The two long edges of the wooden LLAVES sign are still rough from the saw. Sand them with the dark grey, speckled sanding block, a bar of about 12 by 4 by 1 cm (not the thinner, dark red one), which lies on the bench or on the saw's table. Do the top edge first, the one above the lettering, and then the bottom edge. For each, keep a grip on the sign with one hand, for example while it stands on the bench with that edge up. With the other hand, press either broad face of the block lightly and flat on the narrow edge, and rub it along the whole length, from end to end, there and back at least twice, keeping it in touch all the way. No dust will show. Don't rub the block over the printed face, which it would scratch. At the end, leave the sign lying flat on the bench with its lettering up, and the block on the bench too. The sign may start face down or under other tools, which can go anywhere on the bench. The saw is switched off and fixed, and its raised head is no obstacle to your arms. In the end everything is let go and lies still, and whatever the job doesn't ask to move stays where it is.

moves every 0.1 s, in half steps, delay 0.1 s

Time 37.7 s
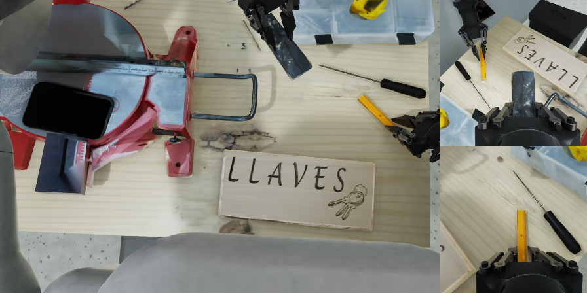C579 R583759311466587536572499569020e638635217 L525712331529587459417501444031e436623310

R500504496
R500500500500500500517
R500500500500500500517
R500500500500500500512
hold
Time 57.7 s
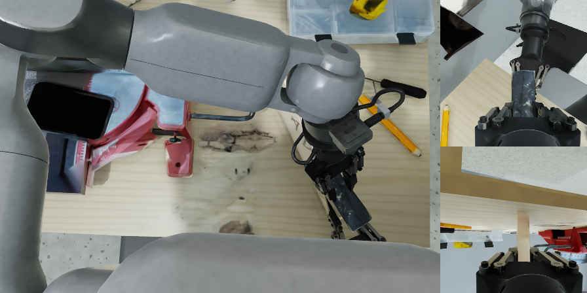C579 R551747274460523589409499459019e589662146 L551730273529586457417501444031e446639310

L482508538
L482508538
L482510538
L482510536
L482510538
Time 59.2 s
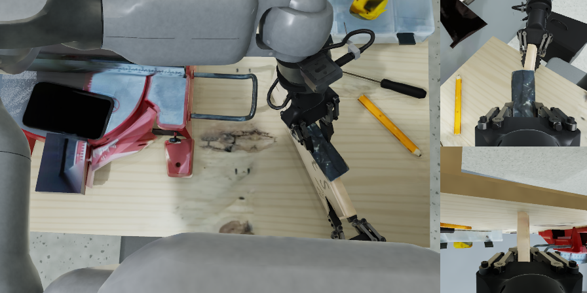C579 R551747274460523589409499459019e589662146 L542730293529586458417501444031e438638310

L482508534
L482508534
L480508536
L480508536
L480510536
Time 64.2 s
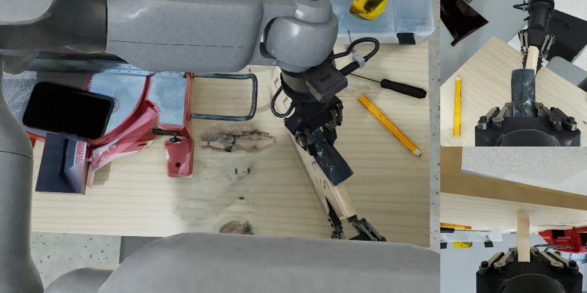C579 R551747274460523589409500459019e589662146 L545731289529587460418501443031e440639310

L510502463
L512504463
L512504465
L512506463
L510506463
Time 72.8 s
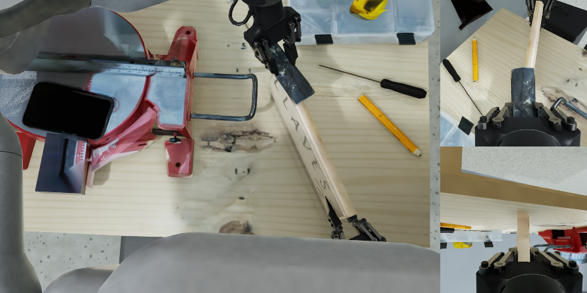C579 R551747274460523589409500459019e589662146 L528728325529586459417501444031e436633310

L500504498
hold
hold
L500504500
L500508500
L500510500
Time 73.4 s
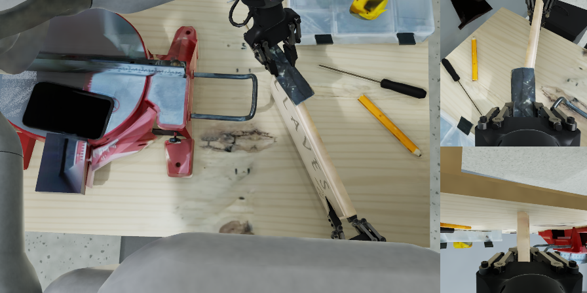C579 R551747274460523589409500459019e589662146 L528729324529587459417501444031e437633310

L500512500
L500512500
L500510500
L500508502
L500508502
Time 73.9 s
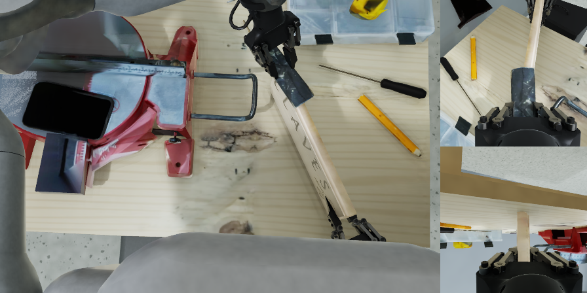C579 R551747274460523589409500459019e589662146 L528731324529586459417501444031e437634310

L498506502
L498506502
L498506500
L498506500
L503506490
L506506479
L510504469
L510504465
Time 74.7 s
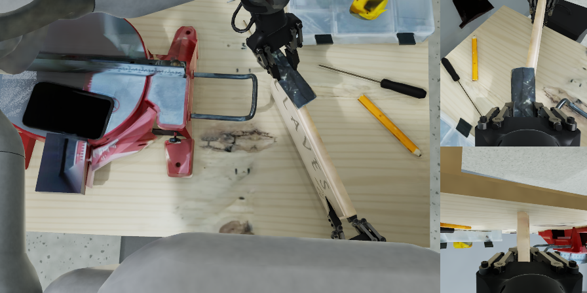C579 R551747274460523589409500459019e589662146 L530731322529587460418501443031e437634310

L510504463
L510504465
L510504463
L508504465
L513502459e496516500
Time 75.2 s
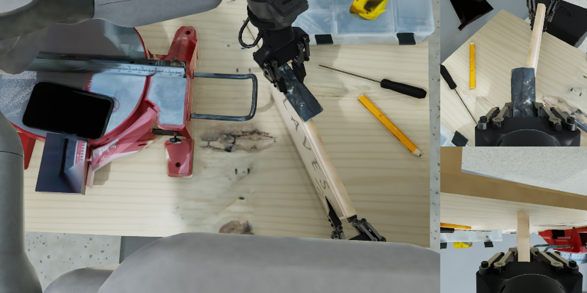C579 R551747274460523589409500459019e589662146 L533731316529587460418502443031e437634310

L513504457e498518500
L510502463
L510502467
L510504469
L510504469
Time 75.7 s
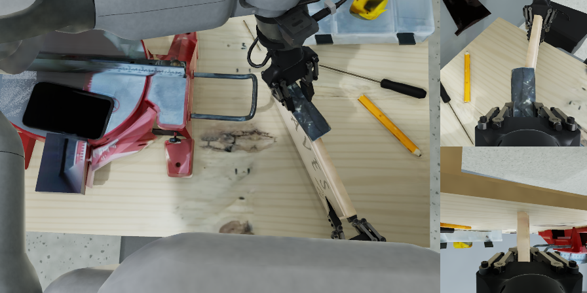C579 R551747274460523589409500459019e589662146 L536731308529587460418501443031e437636310

L510504467
L510504465e502516500
L510508465e502518500
L510506465
L510504467
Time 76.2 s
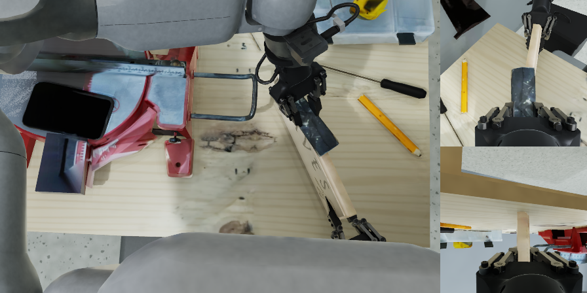C579 R551747274460523589409500459019e589662146 L539732302529587460418501443031e437637310

L510504463
L510504463
L510504465
L510504463
L510504465
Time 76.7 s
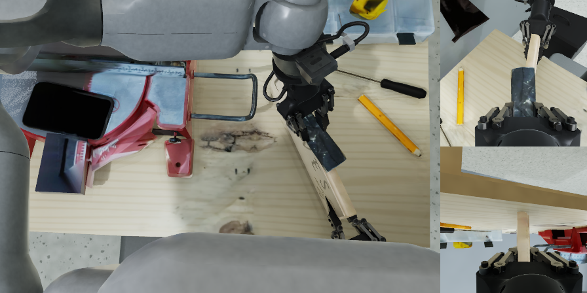C579 R551747274460523589409500459019e589662146 L542732295529587460418501443031e439638310

L510504465
L510504465
L512504461e508514499
L513502455
L510502465
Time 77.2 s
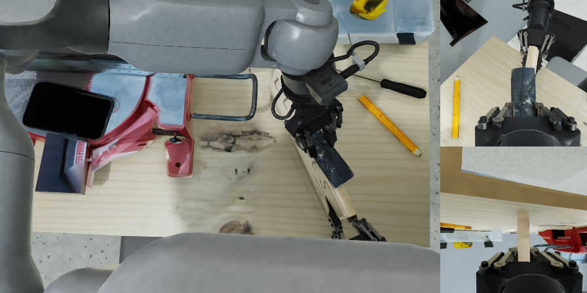C579 R551747274460523589409500459019e589662146 L545732288529587459418501443031e441639310

L510502467
L512502467
L510504467
L510504467
L510504467
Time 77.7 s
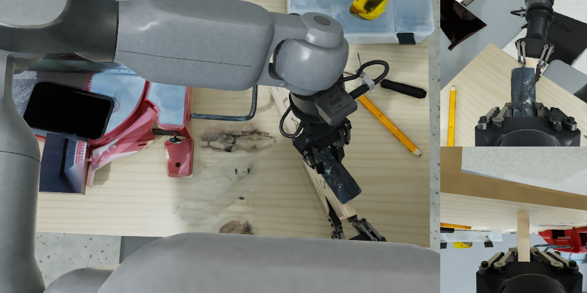C579 R551747274460523589409500459019e589662146 L548732281529587460418501443031e443640310

L510502465
L510500465
L510504465
L510504467
L510504467
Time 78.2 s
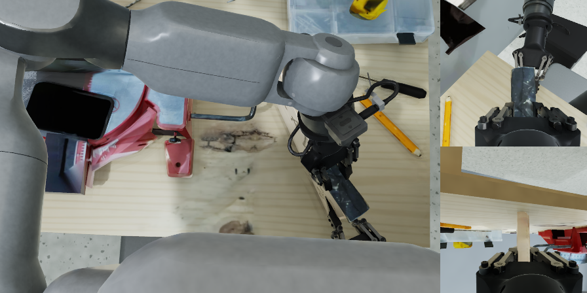C579 R551747274460523589409500459019e589662146 L551732275529587460418501443031e446642310

L510504467
L510502467
L508502467e520492500
L508504465e518498500
L505504474
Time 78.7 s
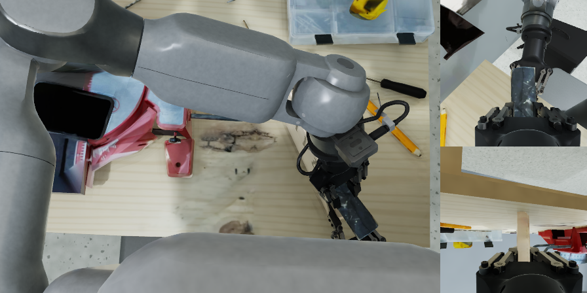C579 R551747274460523589409500459019e589662146 L554732267529587459418501443031e449642310

L496504496
L488502513
L485504526
L484506532
L484506536e490482503
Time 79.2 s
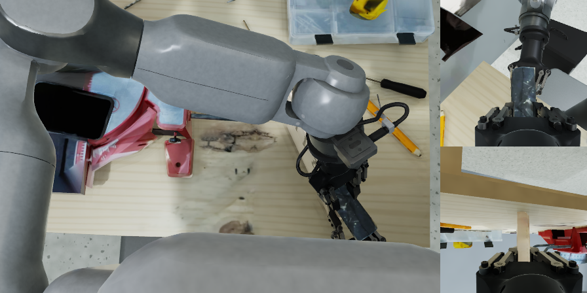C579 R551747274460523589409500459019e589662146 L553732269529586458417501444031e448642310

L482506536e490480503
L482506538
L482508536
L482508536
L482508536
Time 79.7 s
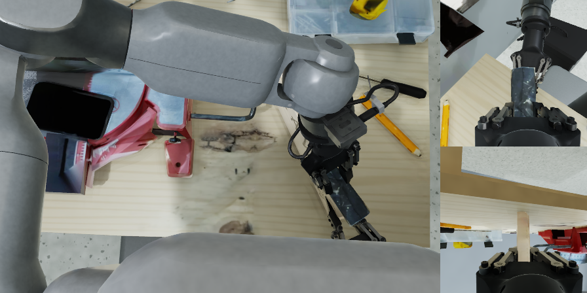C579 R551747274460523589409500459019e589662146 L550732275529586458417501444031e446640310

L481508540
L481508540
L479508540
L479508540
L479508540
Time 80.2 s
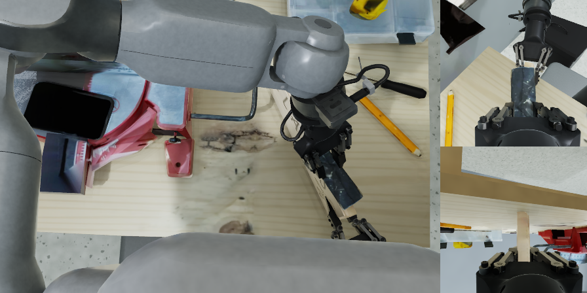C579 R551747274460523589409500459019e589662146 L547732282529586458417501444031e443639310

L482506538
L482506538
L480506538e486508498
L480508538e486508498
L482506534
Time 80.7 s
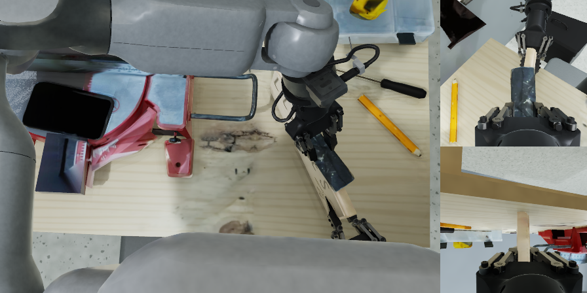C579 R551747274460523589409500459019e589662146 L544732289529586458417501444031e440639310

L482506536
L482506536
L482506538
L480508536
L480508536
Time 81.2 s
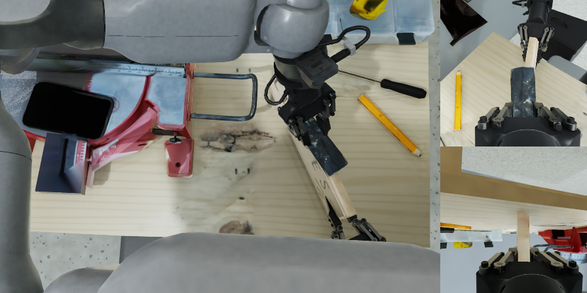C579 R551747274460523589409500459019e589662146 L541732296529586458417501444031e438639310

L480508536
L480508538
L477508540
L477508540
L477508540
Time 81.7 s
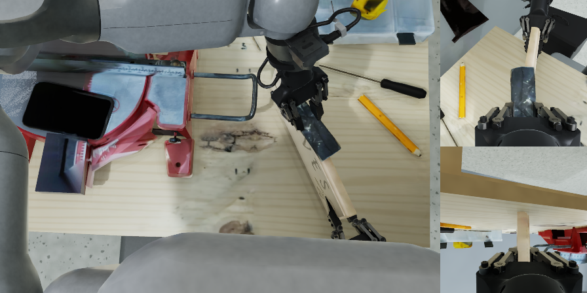C579 R551747274460523589409500459019e589662146 L539732302529586458417501444031e437638310

L478508538
L478508538
L478506538
L478506538
L478506538
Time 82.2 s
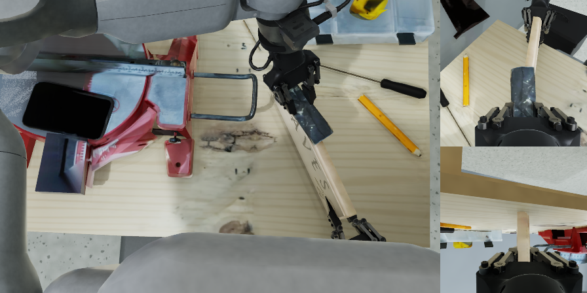C579 R551747274460523589409500459019e589662146 L535732310529586458417501444031e436638310

L478506536
L478506536
L478506536
L480508536
L480508534
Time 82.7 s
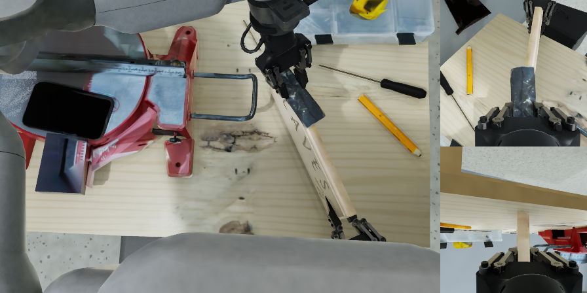C579 R551747274460523589409500459019e589662146 L532732317529586458417501444031e436638310

L480510532
L480510532
L478508534
L480508530e506490501
L484488520e502478500
